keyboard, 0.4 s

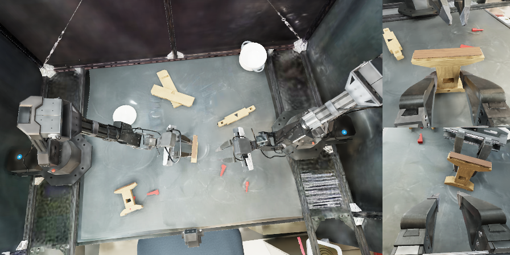R 88 825 169, -85 51 -12, -21 -11 97, 25. L -9 869 200, 93 35 -8, -8 0 -100, 34. Camera 923, -1 95 31, 100 2 0

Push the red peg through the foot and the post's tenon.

R> d29 f4 s20 i7 q13 l7 x1 L> x34
